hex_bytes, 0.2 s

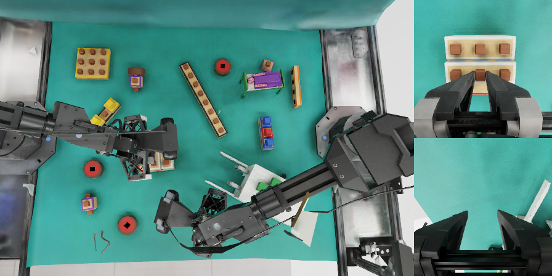R 45 752 -72, 5 100 2, 26 -3 96, 39. L -112 737 99, 27 96 3, 11 -1 -99, 13. Camera 826, 5 98 18, 100 -5 0

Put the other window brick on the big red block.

8008008008008008006787F8800821800800800FFF
